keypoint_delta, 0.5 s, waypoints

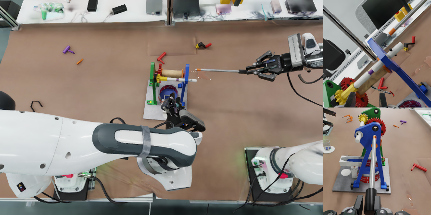R 365 611 380, -83 55 10, 8 -6 100, 16. L 40 628 259, 3 30 95, 71 66 -23, 31. Camera 930, -3 94 33, 100 3 0

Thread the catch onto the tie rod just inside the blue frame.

R494502501497492515494494483 L500500500497497501503503499
